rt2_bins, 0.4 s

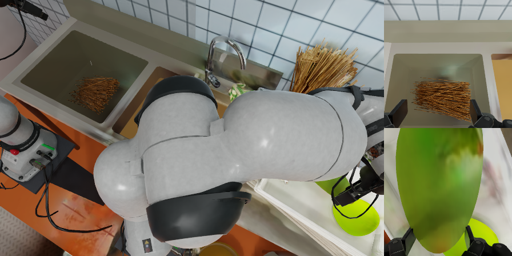R 287 -764 528, -15 3 -99, 84 -53 -15, 74. L 348 360 651, 48 -2 -88, -1 -100 2, 90. Camera -29 -447 1208, 39 21 -90, 47 -88 0

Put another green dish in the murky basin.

0 128 128 128 128 128 128 159 128 128 128 128 128 128 0
